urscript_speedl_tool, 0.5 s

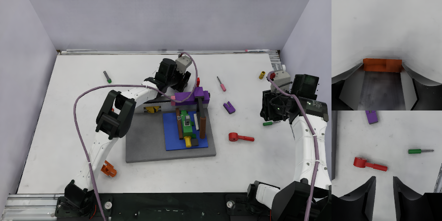R 356 754 449, -14 77 62, 98 1 21, 27. L 71 935 731, 57 51 65, 75 1 -66, 55. Camera 954, 0 86 52, 100 0 0

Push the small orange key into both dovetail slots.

speedl(in_tool([0.000, 0.000, 0.000, 0.00, 0.00, 0.00]), a=5) # right
rq_move(177) # right
speedl(in_tool([-0.014, -0.059, -0.032, 0.35, -0.11, -0.28]), a=5) # left
rq_move(215) # left
